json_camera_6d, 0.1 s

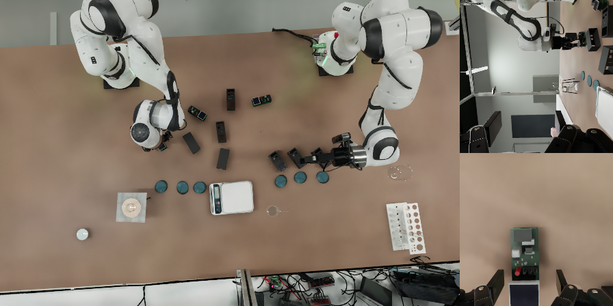R -323 -46 1510, 1 8 100, 85 -53 4, 69. L 287 28 1242, -100 10 -1, 0 11 99, 68. Camera 1525, 0 -11 -99
{"right": {"position": [-0.323, -0.046, 1.510], "rotation": [-0.531, -0.844, 0.075, 0.848, -0.529, 0.038], "gripper": 0.069}, "left": {"position": [0.287, 0.028, 1.242], "rotation": [-0.096, -0.989, 0.110, 0.001, 0.111, 0.994], "gripper": 0.068}}

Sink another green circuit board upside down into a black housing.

{"right": {"position": [-0.327, -0.043, 1.513], "rotation": [-0.531, -0.843, 0.087, 0.848, -0.527, 0.063], "gripper": 0.068}, "left": {"position": [0.287, 0.028, 1.242], "rotation": [-0.095, -0.989, 0.110, 0.001, 0.110, 0.994], "gripper": 0.068}}
